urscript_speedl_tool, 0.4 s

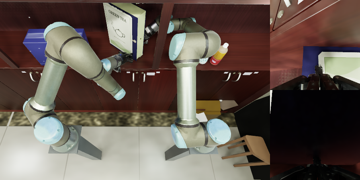R 14 895 901, -73 64 -23, -60 -46 66, 0. L -20 880 769, 51 47 72, -81 0 58, 0. Camera 947, 1 88 48, 100 -1 0

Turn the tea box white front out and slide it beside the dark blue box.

speedl(in_tool([0.029, 0.013, 0.039, 0.01, 0.07, -0.06]), a=5) # right
rq_move(254) # right
speedl(in_tool([0.016, 0.013, -0.033, -0.02, 0.01, -0.01]), a=5) # left
rq_move(255) # left
